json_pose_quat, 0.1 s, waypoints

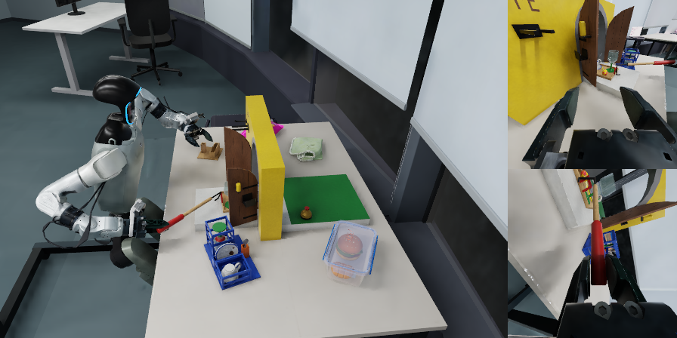R 151 -219 87, 95 21 -24, 30 -33 90, 18. L 267 188 153, 60 -78 -17, -80 -60 -1, 59. Camera 367 -1108 909, 6 82 -57, 100 -8 0
{"right": {"position": [0.151, -0.219, 0.087], "rotation": [0.284, 0.604, 0.506, 0.547], "gripper": 0.018}, "left": {"position": [0.267, 0.188, 0.153], "rotation": [0.283, 0.683, -0.343, 0.580], "gripper": 0.059}}

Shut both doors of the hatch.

{"right": {"position": [0.186, -0.214, 0.085], "rotation": [0.284, 0.610, 0.504, 0.542], "gripper": 0.000}, "left": {"position": [0.266, 0.187, 0.153], "rotation": [0.283, 0.682, -0.344, 0.580], "gripper": 0.060}}
